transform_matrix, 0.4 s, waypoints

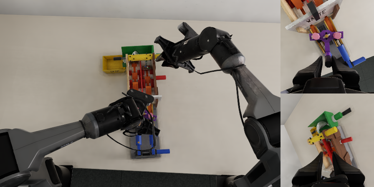R 388 -38 192, 19 54 -82, -34 -75 -57, 21. L 170 38 137, 12 -7 -99, -36 -93 2, 21. Camera -3 12 840, 38 3 -93, 5 -100 -1
right matrix: 0.924 -0.335 0.186 0.388 -0.381 -0.752 0.538 -0.038 -0.041 -0.568 -0.822 0.192; gripper: 0.021
left matrix: 0.925 -0.362 0.116 0.170 -0.356 -0.932 -0.068 0.038 0.133 0.022 -0.991 0.137; gripper: 0.021

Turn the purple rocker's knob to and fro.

right matrix: 0.924 -0.335 0.185 0.387 -0.381 -0.753 0.537 -0.038 -0.041 -0.567 -0.823 0.192
left matrix: 0.801 -0.579 0.152 0.181 -0.571 -0.815 -0.093 0.049 0.178 -0.012 -0.984 0.137; gripper: 0.020
